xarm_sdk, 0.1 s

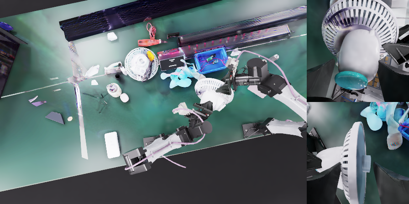R 260 -29 210, 24 77 -59, 72 -55 -43, 66. L 171 47 168, 83 -43 -35, 25 -28 93, 84. Camera 80 341 1090, 16 -2 -99, -13 -99 0
right.set_servo_cartesian([260.0, -29.1, 209.8, -144.0, -42.9, 26.1])
right.set_gripper_position(643)
left.set_servo_cartesian([170.8, 46.7, 168.0, 110.8, -7.0, 60.3])
left.set_gripper_position(823)

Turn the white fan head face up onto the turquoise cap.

right.set_servo_cartesian([253.7, -26.3, 200.8, -143.0, -40.8, 26.5])
right.set_gripper_position(236)
left.set_servo_cartesian([170.8, 46.7, 168.0, 110.7, -7.0, 60.3])
left.set_gripper_position(460)
